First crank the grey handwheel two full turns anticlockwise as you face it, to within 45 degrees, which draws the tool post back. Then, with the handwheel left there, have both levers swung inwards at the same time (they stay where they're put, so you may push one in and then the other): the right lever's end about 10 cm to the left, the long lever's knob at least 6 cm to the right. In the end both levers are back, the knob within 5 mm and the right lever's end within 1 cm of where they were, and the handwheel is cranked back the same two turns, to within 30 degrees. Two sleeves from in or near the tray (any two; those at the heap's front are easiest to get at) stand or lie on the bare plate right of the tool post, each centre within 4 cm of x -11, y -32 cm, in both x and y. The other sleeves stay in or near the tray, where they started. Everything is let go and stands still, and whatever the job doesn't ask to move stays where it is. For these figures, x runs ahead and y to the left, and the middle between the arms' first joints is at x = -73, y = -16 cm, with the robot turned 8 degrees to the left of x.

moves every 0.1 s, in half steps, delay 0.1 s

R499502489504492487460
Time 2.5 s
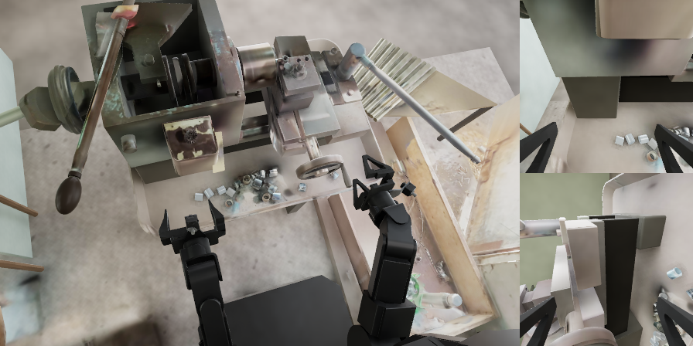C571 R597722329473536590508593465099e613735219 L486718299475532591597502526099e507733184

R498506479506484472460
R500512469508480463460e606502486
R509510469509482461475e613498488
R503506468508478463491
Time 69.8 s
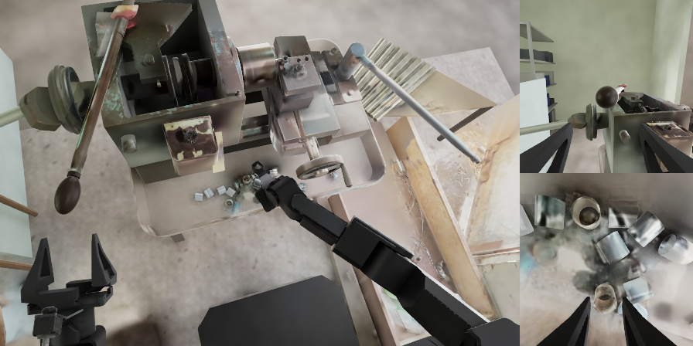C571 R542777321490598516579498561031e613716274 L448647270489474596599500511068e468712168

R497502503
R497502503
R499502504
R499502504
R497502503
R495502503
R497502503
R497502503
R497502503
R499502504
R499502504
R497502503
R497502503
R497502503
R497502503
R497502503
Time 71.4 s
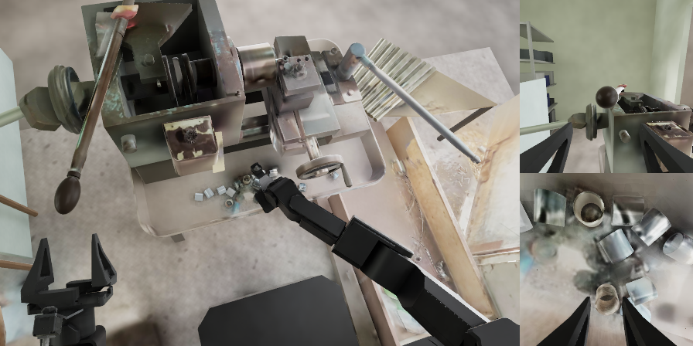C571 R542777321491598516579497561031e612715274 L448647270489474596599500511068e468712168

R501502504
hold
hold
hold
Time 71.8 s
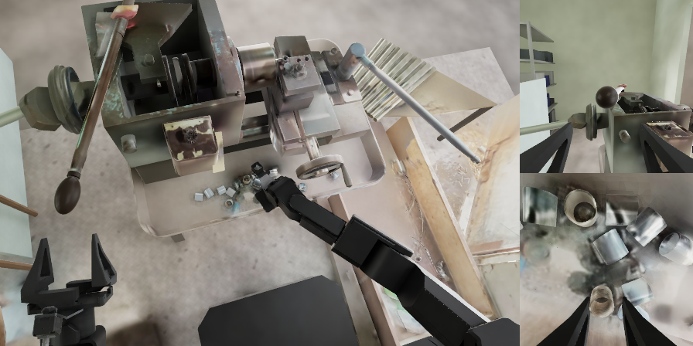C571 R543778322492598516579497561031e612715275 L448647270489474596599500511068e468712168

R498498501500500500495
R496498501500500500495
R496498501500498500492
R494496500499498502492
R494494500499500502492
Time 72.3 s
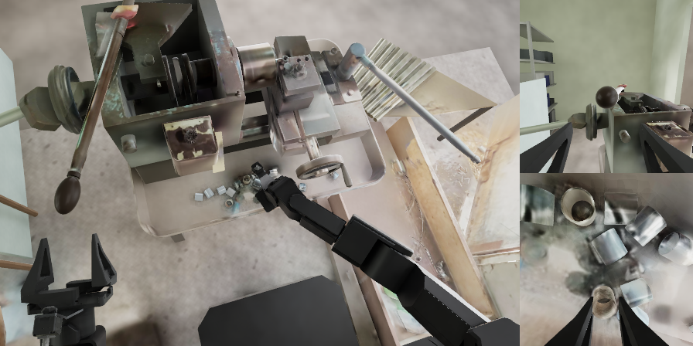C571 R543778322492598516579496561022e612715275 L448647270489474596599500511068e468712168

R496496501499500502492
R494496500501500502492
R496496501499500502495
R496496499499500502506
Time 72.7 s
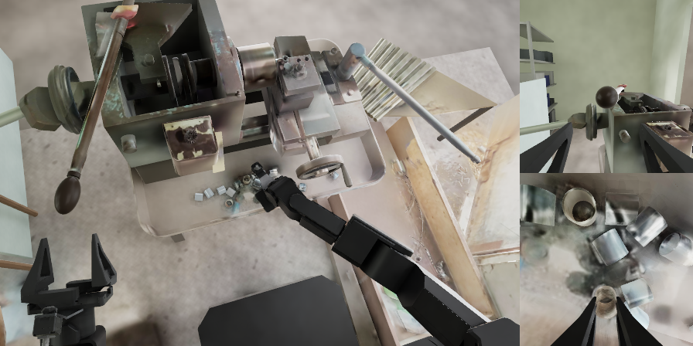C571 R543778322492598516579496561018e612715275 L448647270489474596599500511068e468712168

R496496501
R496496501
R496496499
R496496499
R496496499
R496496501
R496496501
R496496499
R496496501
R496496501
R496496499
R496496499
R496496501
R496496501
R496496499
R496496501
R496496501
R496496499
R496496499
R496496501
R496496501
R496496499
R496496499
R496496501
R496496501
R493464494510506509500
R489434489520514516500
R481410457528504526500
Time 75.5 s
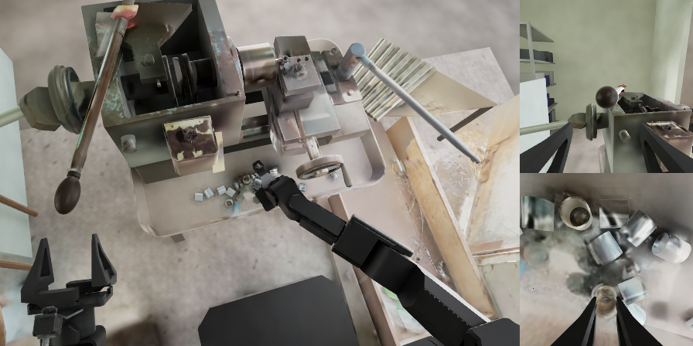C571 R542774322491597521582496557018e614716273 L448647270489474596599500511068e468712168

R502416434528498526500
R521422417528494526500
R522426405528490526500
R533438420524490525500
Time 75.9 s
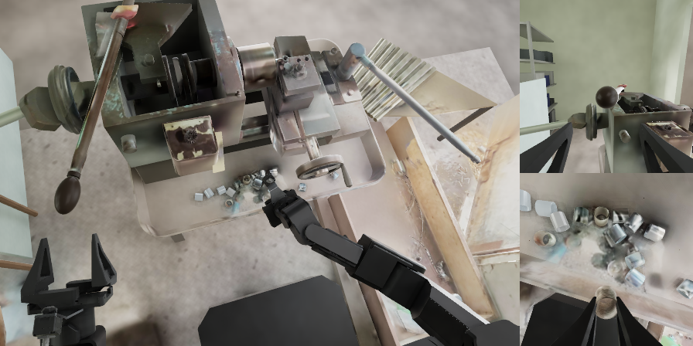C571 R543760311477589539583497556018e625723264 L448647270489474596599500511068e468712168

R546450438519492522500
R554460463517496515500
R562474478513498512500
R569482492510498509500
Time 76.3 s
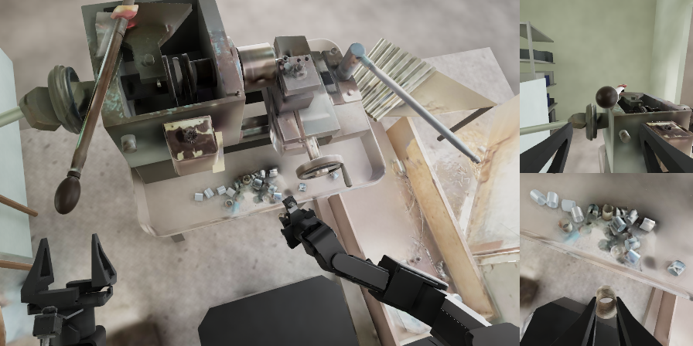C571 R551753300465580549580499559018e640725254 L448647270489474596599500511068e468712168

R583490500509500507500
R585492507509500507500
R580494504506500508500
R581494506507500506500
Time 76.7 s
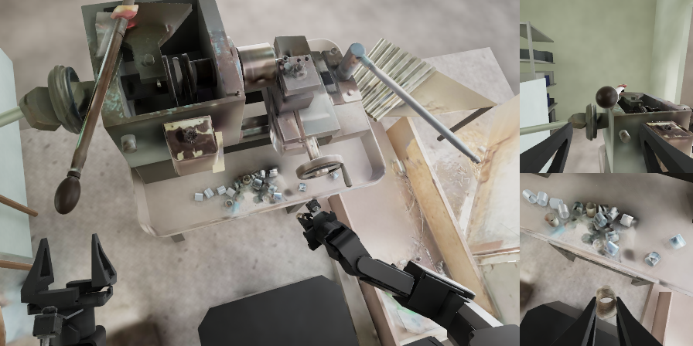C571 R567753302460574553580500560018e656722249 L448647270489474596599500511068e468712168

R553492502
R553492504505502504500
R557488505508500508500
R586496505507500504500
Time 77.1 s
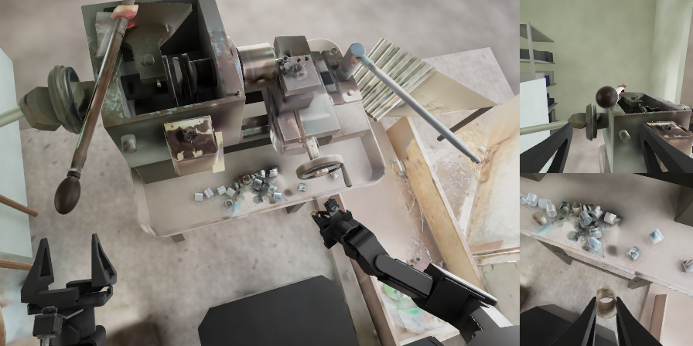C571 R576753303457571556580501560018e666718246 L448647270489474596599500511068e468712168

R563498505
R551482510508500502500
R550470516510498509500
R574474518509498507500
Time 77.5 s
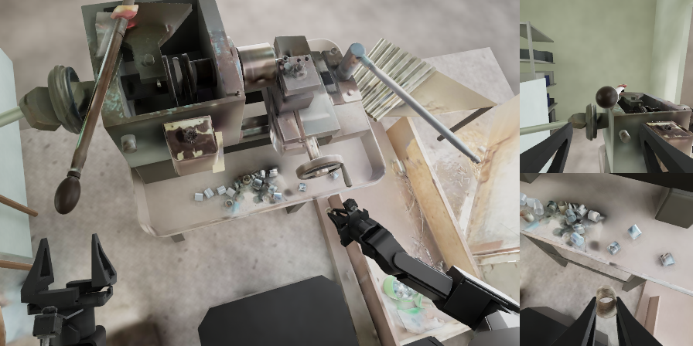C571 R588752305453566559579501561018e678710243 L448647270489474596599500511068e468712168

R580454539502502499500
R568430552498502493500
R534396563499500496500
R513376574501500496500
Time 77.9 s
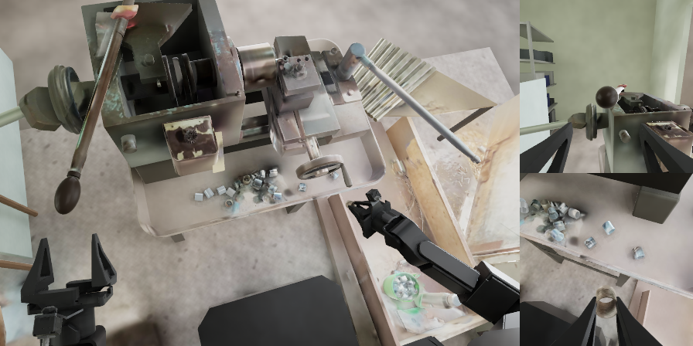C571 R602745313458572555580501560018e686701246 L448647270489474596599500511068e468712168

R493372571501498498500
R491380564499500496500
R492382564501500496500
R491382564501498498500
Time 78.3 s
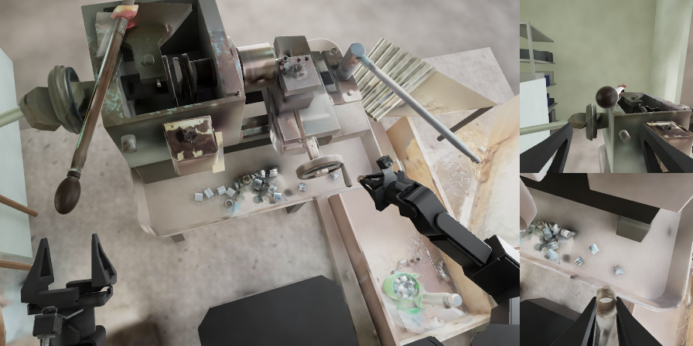C571 R602727325461576552581501559018e685695257 L448647270489474596599500511068e468712168

R488394573497500495500
R484408587495502495500
R474440584493502494500
R462472570491500493500
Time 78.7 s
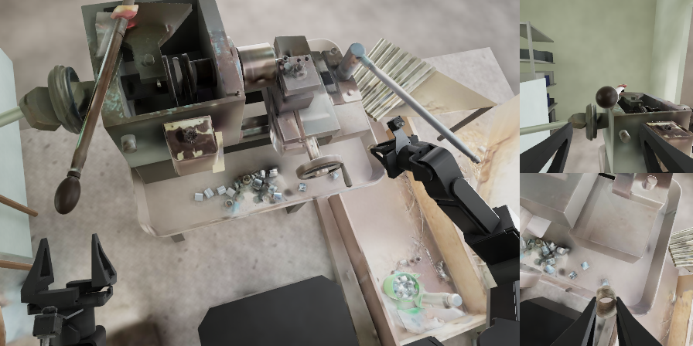C571 R601707340466580550581498559018e679688272 L448647270489474596599500511068e468712168

R463488565490498491500e452460570
R466492569491498489500e452450568
R472492571493500488500
R468502562492500492500
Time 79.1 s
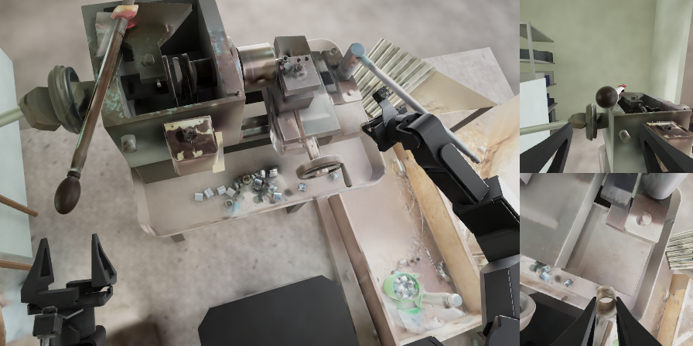C571 R595703355472585544580495560018e669680286 L448647270489474596599500511068e468712168

R470508539491500493500
R484516529493506496500e474472528
R486522521497508497500e481474522
R492524514495506495500
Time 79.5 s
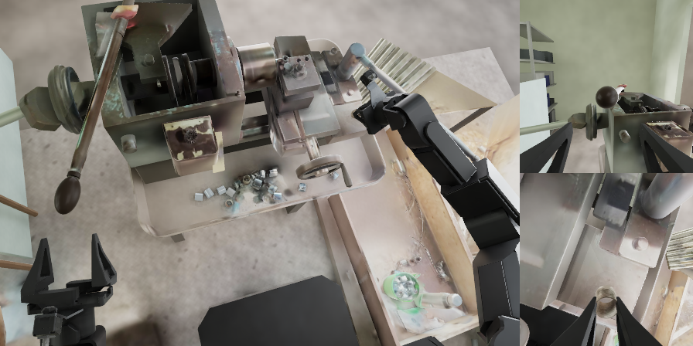C571 R591706361477589540581495558018e662677292 L448647270489474596599500511068e468712168

R490520512497506497500
R483514510498504499500
R479510507498502499500e484484514
R485508508e487478515
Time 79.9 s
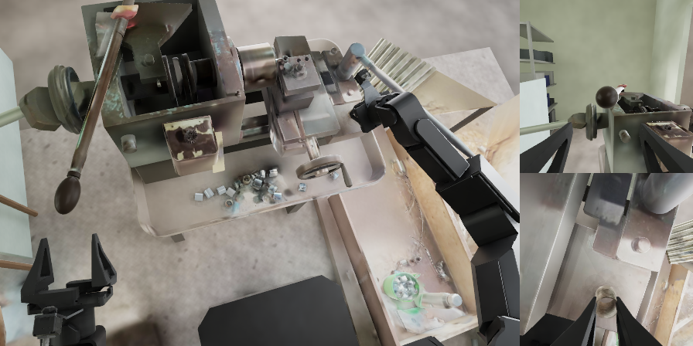C571 R590710363480590539584495554018e660675294 L448647270489474596599500511068e468712168

R491506510499502498500
R495510509499506498500
R490506506
R482500499
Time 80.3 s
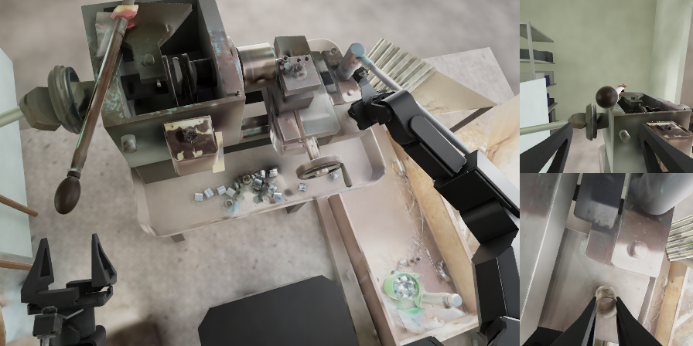C571 R590712365482591539585494552018e658673296 L448647270489474596599500511068e468712168

R485496500e494490507
R489496501e496490505
R492494498
R496496499
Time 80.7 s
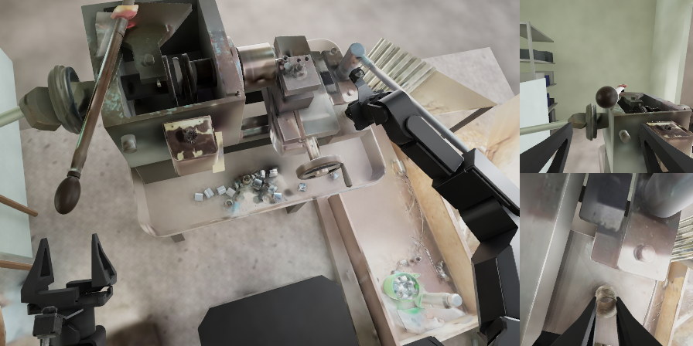C571 R589712365483590539585494553018e657672296 L448647270489474596599500511068e468712168

R496496499
R496496499
R496496499
R496496499
R496496499
R496496499
R496496499
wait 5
R498498499500498500522
R498500499500498500522
R498500499500500500514
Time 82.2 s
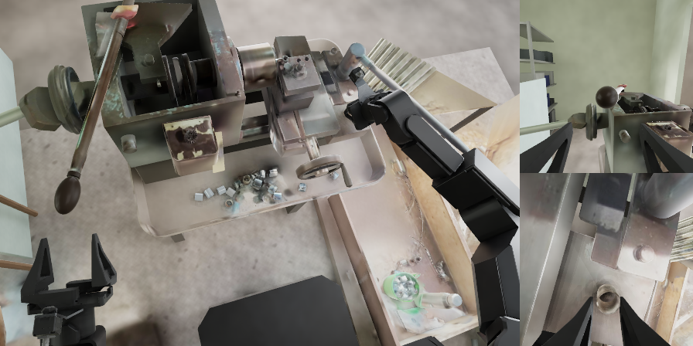C571 R589712365482590539585494553032e657672296 L448647270489474596599500511068e468712168

hold
hold
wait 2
R510474480501500502500
R520446458
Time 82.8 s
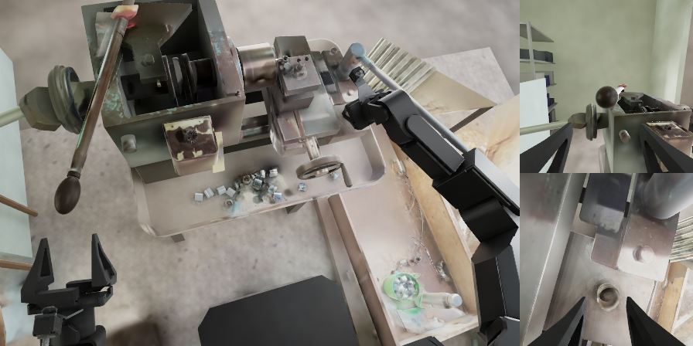C571 R588711364482590539585494552039e659672295 L448647270489474596599500511068e468712168

R528468443507496506500
R550504447510498509500
R554542434504498507500e579510447
R535542448e553500465
